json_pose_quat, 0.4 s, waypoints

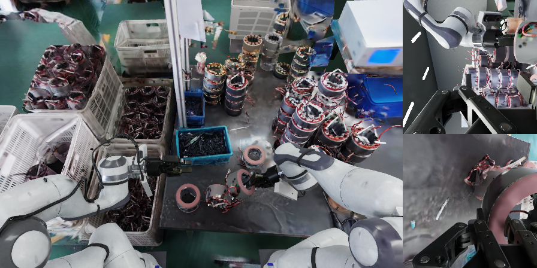R 316 -178 146, -3 66 -75, 3 75 66, 25. L 332 90 317, 0 -100 -1, 0 1 -100, 63. Camera -99 47 1163, 57 -1 -82, -2 -100 -1
{"right": {"position": [0.316, -0.178, 0.146], "rotation": [0.019, -0.007, -0.936, -0.350], "gripper": 0.025}, "left": {"position": [0.332, 0.090, 0.317], "rotation": [0.000, 0.001, 0.710, -0.705], "gripper": 0.063}}

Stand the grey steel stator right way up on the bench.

{"right": {"position": [0.333, -0.082, 0.208], "rotation": [0.001, -0.004, -0.816, -0.578], "gripper": 0.000}, "left": {"position": [0.329, 0.088, 0.314], "rotation": [-0.002, 0.001, 0.708, -0.706]}}
